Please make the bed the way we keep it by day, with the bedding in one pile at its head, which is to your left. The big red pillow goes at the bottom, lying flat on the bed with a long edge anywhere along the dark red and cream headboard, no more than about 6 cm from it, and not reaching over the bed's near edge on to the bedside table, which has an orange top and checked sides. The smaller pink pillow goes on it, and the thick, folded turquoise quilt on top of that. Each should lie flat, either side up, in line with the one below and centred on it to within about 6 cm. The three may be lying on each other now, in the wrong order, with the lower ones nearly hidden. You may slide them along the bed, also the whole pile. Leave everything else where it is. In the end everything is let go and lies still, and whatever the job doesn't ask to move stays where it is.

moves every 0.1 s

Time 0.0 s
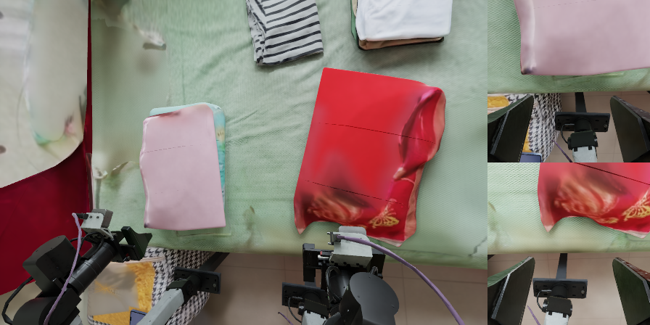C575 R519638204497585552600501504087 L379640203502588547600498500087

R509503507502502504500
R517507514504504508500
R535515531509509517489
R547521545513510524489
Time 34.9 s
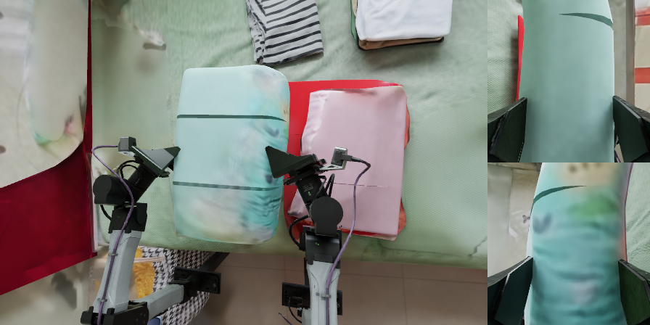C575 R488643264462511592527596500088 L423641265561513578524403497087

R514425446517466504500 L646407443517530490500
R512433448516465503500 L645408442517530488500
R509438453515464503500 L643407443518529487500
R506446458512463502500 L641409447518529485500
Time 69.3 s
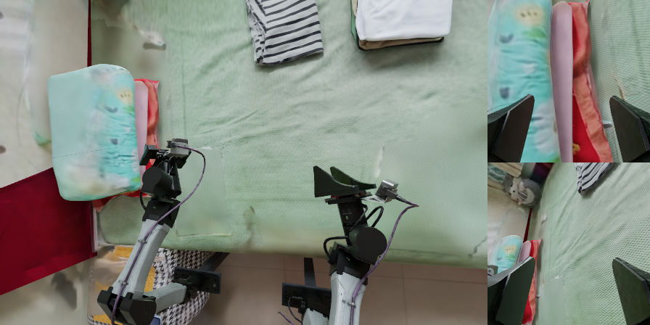C575 R516661253481509598556583504087 L377665271462534586560580495086

done
